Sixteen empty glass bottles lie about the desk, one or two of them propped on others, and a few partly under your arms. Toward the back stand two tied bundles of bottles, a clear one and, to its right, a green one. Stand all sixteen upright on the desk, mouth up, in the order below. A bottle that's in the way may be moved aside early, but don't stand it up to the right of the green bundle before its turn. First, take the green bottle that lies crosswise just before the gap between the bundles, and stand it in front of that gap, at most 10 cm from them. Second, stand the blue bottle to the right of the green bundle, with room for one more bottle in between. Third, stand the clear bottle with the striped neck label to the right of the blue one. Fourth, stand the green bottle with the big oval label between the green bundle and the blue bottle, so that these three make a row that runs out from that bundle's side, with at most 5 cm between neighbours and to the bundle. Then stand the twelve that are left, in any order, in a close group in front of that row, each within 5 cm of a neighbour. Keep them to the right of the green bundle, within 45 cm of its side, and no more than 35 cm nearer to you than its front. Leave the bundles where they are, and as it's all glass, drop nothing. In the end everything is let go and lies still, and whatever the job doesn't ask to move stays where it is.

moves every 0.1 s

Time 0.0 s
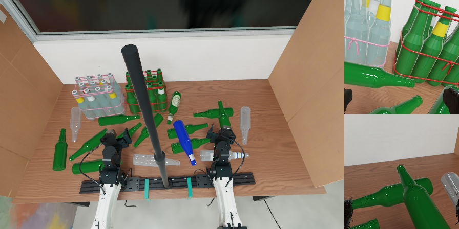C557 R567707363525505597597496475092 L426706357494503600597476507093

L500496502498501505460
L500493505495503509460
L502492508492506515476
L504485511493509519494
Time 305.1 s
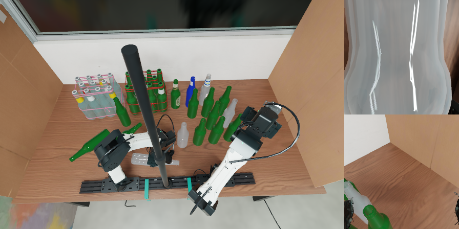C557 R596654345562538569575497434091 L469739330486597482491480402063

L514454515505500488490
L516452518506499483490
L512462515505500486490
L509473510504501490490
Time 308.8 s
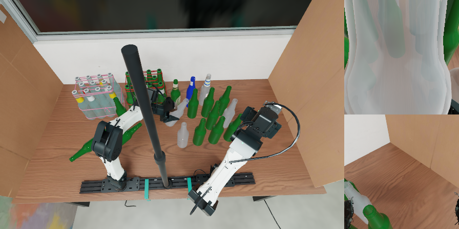C557 R596654345562538569575497434091 L506700384592539502498510401063

L548499503489506484490
L548502499488506486490
L547504497488506487490
L547507495489506487490
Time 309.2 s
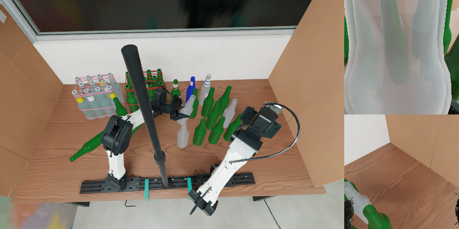C557 R596654345562538569575497434091 L520701388597524498496509400063

L546511494489506488490
L542520492489505490490
L539527490489504492490
L530535490490503494490
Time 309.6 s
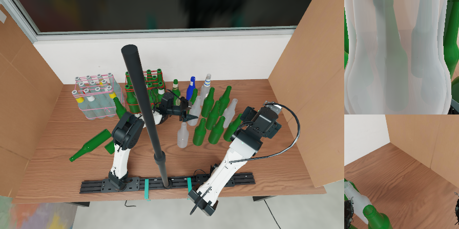C557 R596654345562538569575497434091 L533706388599511494493507400063

L522538492491502496490
L514533493493501499490
L508532494494500501490
L505529495496500500490
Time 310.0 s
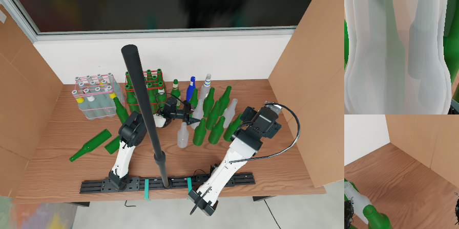C557 R596654345562538569575497434091 L537713387599507493492503400063

L504529495
L503532493496500502490
L501530494496500502490
L500526496497500502490
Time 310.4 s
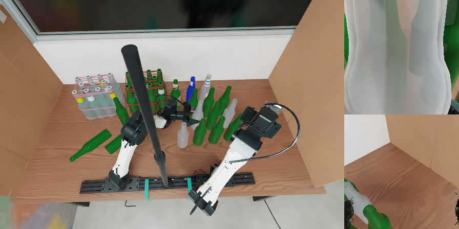C557 R596654345562538569575497434091 L537717388599507493493503400063

L499524497497500501490
L499523496
L499523497497499501490
L498521497497499501490
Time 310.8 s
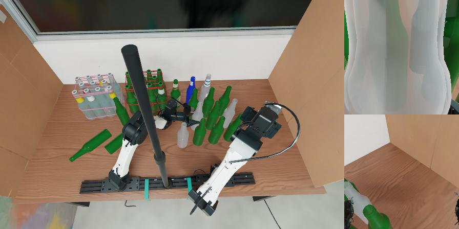C557 R596654345562538569575497434091 L537720388600507493493503400063

L498519497497499501490
L498519497497499502490
L498519497497499502490
L498518497497499502490
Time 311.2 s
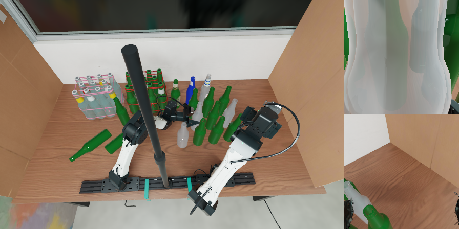C557 R596654345562538569575497434091 L537721388600507493493502400063

L498516497497499501490
L499509498
L500509498
L500509498
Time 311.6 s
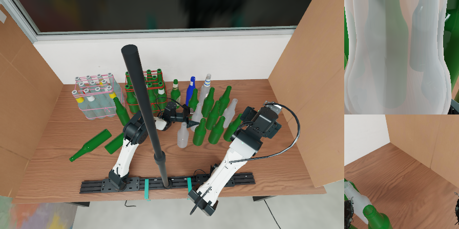C557 R596654345562538569575497434091 L537722388600506494494502400063

L500509498
L500508498
L500508498
L500508498
L500508498
L500508498
L500507498
L499507499
L499507499
L499507499
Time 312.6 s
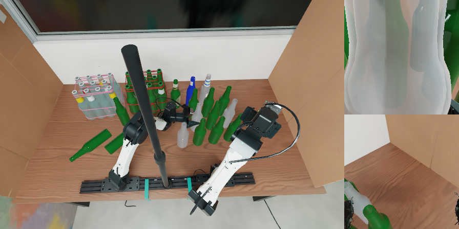C557 R596654345562538569575497434091 L537722388600506494494502400063

L499507499
L499507499
L499506499
L499506499
L499507499
L499506499
L499506499
L499506499
L499506499499500502525
L499506499499500502525
L500505500499500501520
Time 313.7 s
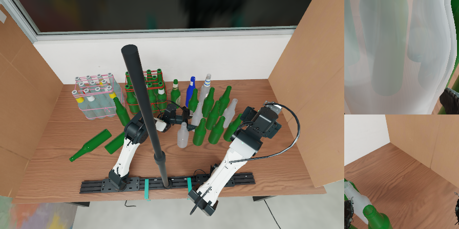C557 R596654345562538569575497434091 L535730386599511494494495400086

L503483503505500497500
L504470505507501495500
L504470505507501495500
L494455506508501494500
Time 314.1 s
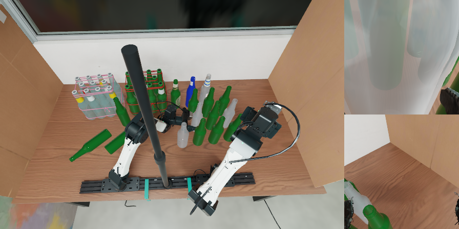C557 R596654345562538569575497434091 L535730386599511494494495400087

L483440506509501493500
L462437505507500494505
L443450505502499498505
L441471506494496501500
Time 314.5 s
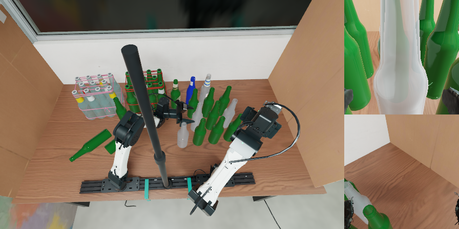C557 R596654345562538569575497434091 L524711389600506498497503400091

L449481505490494501500
L460488502488493501500
L462491500484490501500
L460493500481487501500
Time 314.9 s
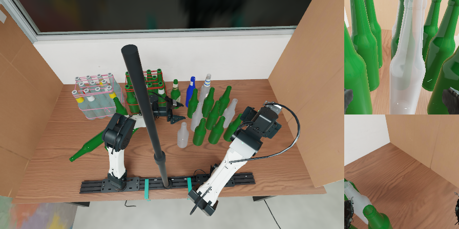C557 R596654345562538569575497434091 L512706390600507505505496400091

L458495501478484501500
L458497502477481501500
L459499502476480500500
L460501501476480500500
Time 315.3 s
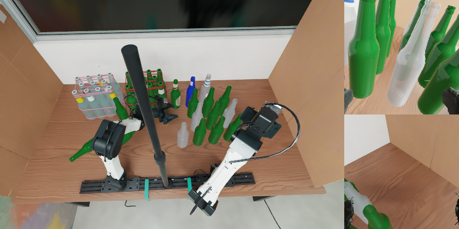C557 R596654345562538569575497434091 L500703388598509520521478405091

L460504501476479499500
L460505500477479499500
L460506500477478499500
L461506500477478498500
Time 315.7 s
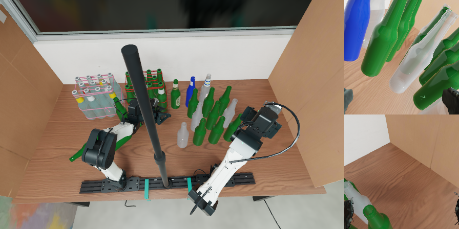C557 R596654345562538569575497434091 L488702386592515536539458418091

L461506499478478497500
L461508498478478497500
L461510498478478497500
L461509498479477496500
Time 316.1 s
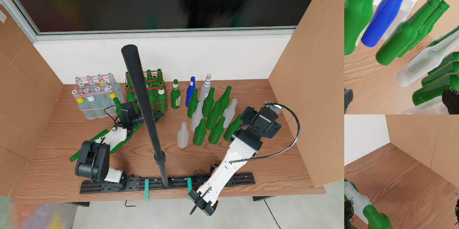C557 R596654345562538569575497434091 L476702383582523553555441441091

L462510497480477496500
L462511496480477495500
L464511496481478495500
L467511497482480496500
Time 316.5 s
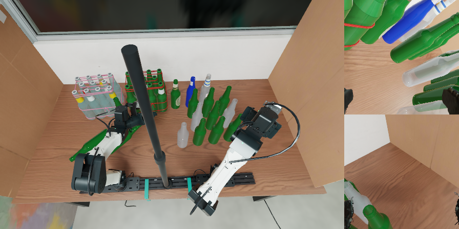C557 R596654345562538569575497434091 L466702380570530565562430465091

L472511497485483496500
L480510499489488497500
L483510498491489498500
L484512497490490498500
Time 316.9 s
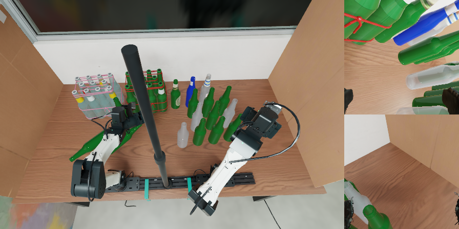C557 R596654345562538569575497434091 L462702379564534569564427477091

L484510497491491498500
L484510498492491498500
L485510498492491498500
L486510497492492498500
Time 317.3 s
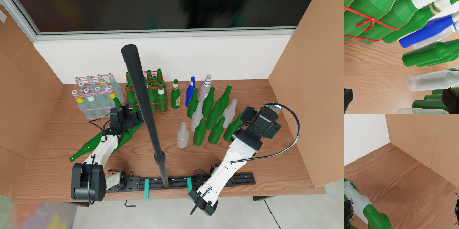C557 R596654345562538569575497434091 L458703378559537572564425486091

L486510497492492498500
L489509498494494498500
L492508499495495499500
L494509498496497499500
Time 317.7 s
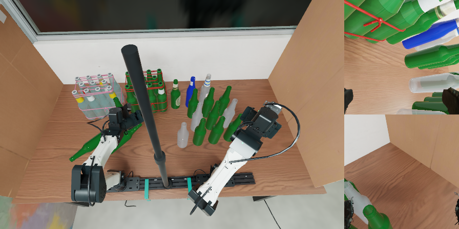C557 R596654345562538569575497434091 L457703378557539573564424491091

L494508498496497499500
L495508498496497499500
L495508498496497499500
L496508498497498500500
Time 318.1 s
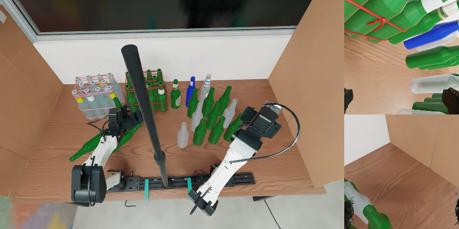C557 R596654345562538569575497434091 L456704378556540573564423493091

L497506499
L498503499
hold
hold
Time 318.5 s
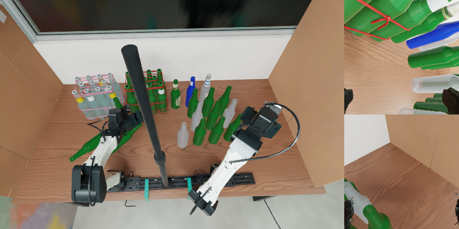C557 R596654345562538569575497434091 L455705377555541573564423495091

hold
hold
L488497500496493498500
L477494499492486497500
L469492500490481496500
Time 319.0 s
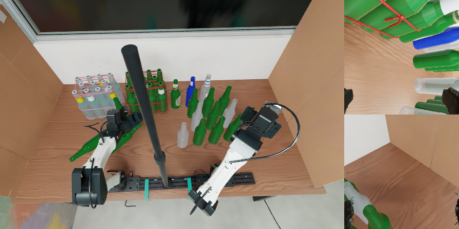C557 R596654345562538569575497434091 L451707375549547574563422507091

L467488503490479495500
L466486505491479495500
L466486504491478495500
L467489503491479496500
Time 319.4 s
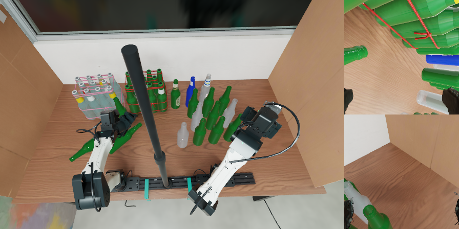C557 R596654345562538569575497434091 L441708372534557575554423534091

L467490503490479496500
L467493504489479496500
L468497505489480496500
L467500504488480496500
